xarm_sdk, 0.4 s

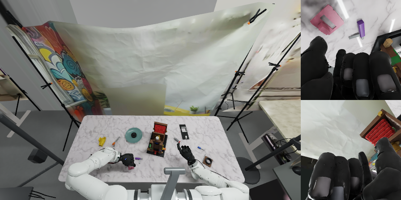R 426 -201 192, 70 59 -40, -35 -20 -91, 32, tips 15 -133 209, 29 -160 196, 12 -122 113, 25 -126 115, 25 -115 98. L 317 228 73, -21 -5 -98, 21 -98 1, 34, tips -17 146 192, -6 179 196, -9 130 109, -4 127 98, 8 126 85. Camera -88 66 1320, 69 -1 -73, -1 -100 1
right.set_servo_cartesian([425.6, -201.5, 192.4, -113.7, 3.8, -52.0])
right.set_gripper_position(296)
right.move_thumb(15.0, -133.0, 209.5)
right.move_index(28.9, -160.0, 196.1)
right.move_middle(12.3, -121.8, 112.6)
right.move_ring(25.3, -125.7, 114.7)
right.move_little(25.2, -114.6, 97.9)
left.set_servo_cartesian([316.6, 227.6, 72.7, 179.6, 12.7, 12.0])
left.set_gripper_position(307)
left.move_thumb(-17.2, 145.5, 191.7)
left.move_index(-6.1, 179.4, 196.4)
left.move_middle(-8.6, 130.3, 109.1)
left.move_ring(-3.9, 126.5, 97.7)
left.move_little(8.5, 126.0, 85.3)

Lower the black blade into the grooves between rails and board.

right.set_servo_cartesian([460.6, -223.1, 189.0, -108.2, 14.9, -62.4])
right.set_gripper_position(290)
right.move_thumb(15.0, -132.7, 209.5)
right.move_index(28.7, -160.3, 196.3)
right.move_ring(25.2, -125.7, 114.6)
right.move_little(25.0, -114.6, 97.7)
left.set_servo_cartesian([314.2, 228.5, 59.0, 179.9, 14.9, 12.6])
left.set_gripper_position(338)
left.move_index(-6.0, 179.2, 196.3)
